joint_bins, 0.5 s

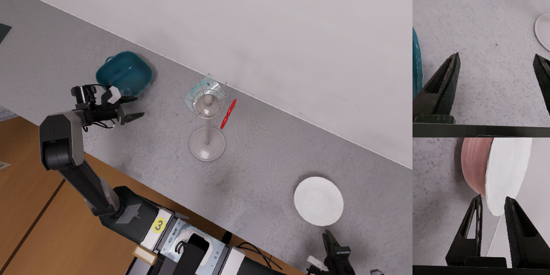R joints -46 93 -21 -10 58 -150, 254 -384 112, 72 43 -54, 47 26 84, 21. L joints 39 105 -48 -1 -64 47, 351 417 154, 72 -56 -41, -56 -82 15, 71. Camera 128 7 990, 27 14 -95, 46 -89 0

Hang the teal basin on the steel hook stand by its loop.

128 128 128 128 128 128 65 146 150 81 166 133 132 162
